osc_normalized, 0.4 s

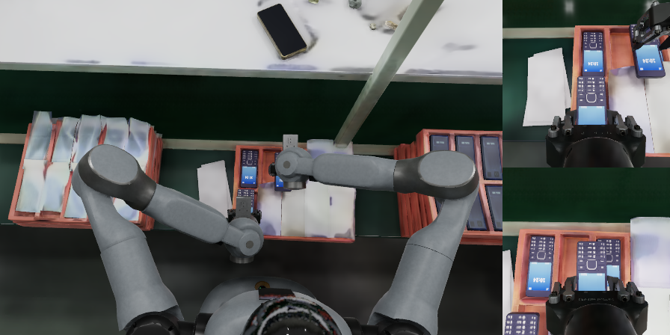R 476 -44 88, 26 1 -97, 2 -100 0, 54. L 343 74 86, 43 0 -90, 0 -100 0, 54. Camera 79 53 1328, 31 1 -95, 3 -100 0

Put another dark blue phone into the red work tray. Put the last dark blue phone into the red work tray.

[0.067, 0.171, -0.011, 0.010, 0.006, -0.024, 0.18, 0.004, -0.005, -0.008, 0.006, -0.003, -0.004, 0.18]
